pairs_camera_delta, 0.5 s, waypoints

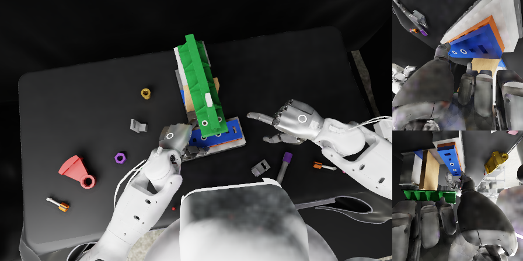R 184 -15 918, -55 -1 83, 57 72 39, 75, tips -54 -54 198, -51 -143 199, -22 -78 94, -2 -80 88, 17 -86 79. L 16 25 1038, 49 7 87, -26 -94 22, 68, tips -60 58 192, -60 140 193, -27 82 91, -7 83 86, 12 89 76. Camera 1101, 0 -23 -97

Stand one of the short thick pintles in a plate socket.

R: position x=+0 y=+0 z=+0 grip=+2 thumb thumb_x=+0 thumb_y=-1 thumb_z=+0 middle middle_x=+0 middle_y=+0 middle_z=+0 | L: position x=-12 y=-1 z=-22 rotation rx=+0.0 ry=-0.1 rz=+0.0 grip=-1 thumb thumb_x=+0 thumb_y=+0 thumb_z=+0 index index_x=+0 index_y=+0 index_z=+0
